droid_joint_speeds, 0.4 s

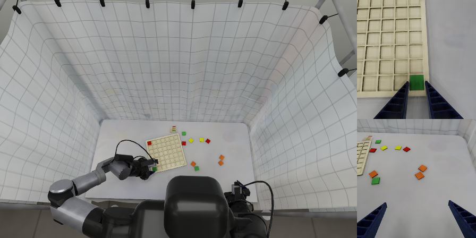R joints 57 -30 9 -141 -13 16 -86, 209 -248 107, 82 14 -56, 15 -99 -2, 103. L joints -31 71 -63 -107 83 28 134, 292 172 19, 16 -56 -81, -96 -27 0, 30. Camera 58 14 1244, 42 1 -91, 2 -100 0

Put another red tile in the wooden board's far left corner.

[0.00, 0.00, 0.00, 0.00, 0.00, 0.00, 0.00, 0.00, -0.42, -0.25, 0.04, 0.01, -0.29, 0.43, -0.58, 0.72]
